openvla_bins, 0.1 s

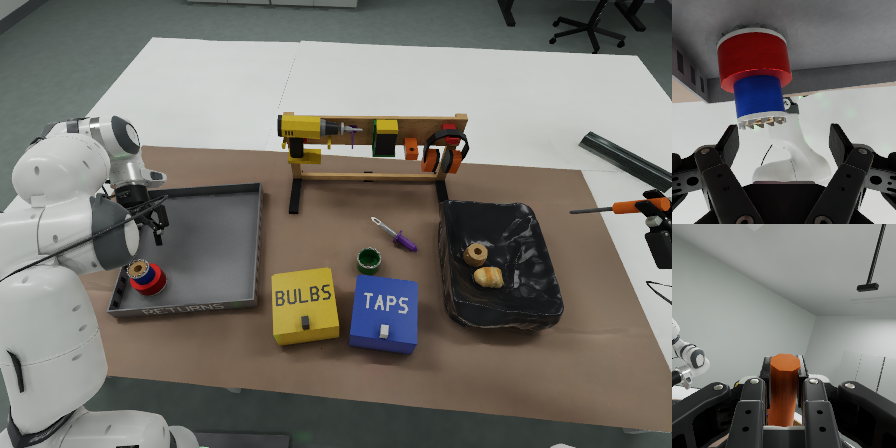R 489 -34 533, -74 -67 1, 67 -73 16, 21. L -495 64 884, 26 96 -8, 96 -26 -1, 78. Camera 866, -1 -58 -81

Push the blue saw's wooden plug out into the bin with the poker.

128 128 128 128 128 128 0 129 128 128 128 128 128 226
